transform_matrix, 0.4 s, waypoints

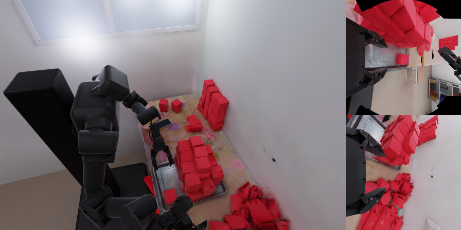R 378 -440 204, 75 31 -58, 39 -92 1, 108. L 257 -142 88, 10 -75 -65, -99 -13 0, 77. Camera 213 -674 1056, 13 70 -70, 98 -18 0
right matrix: 0.534 0.386 0.752 0.378 0.237 -0.922 0.306 -0.440 0.812 0.015 -0.584 0.204; gripper: 0.108
left matrix: 0.082 -0.992 0.099 0.257 -0.644 -0.129 -0.754 -0.142 0.761 -0.002 -0.649 0.088; gripper: 0.077

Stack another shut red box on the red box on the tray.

left matrix: 0.208 -0.951 0.228 0.258 -0.624 -0.309 -0.718 0.004 0.753 0.007 -0.658 0.111; gripper: 0.078
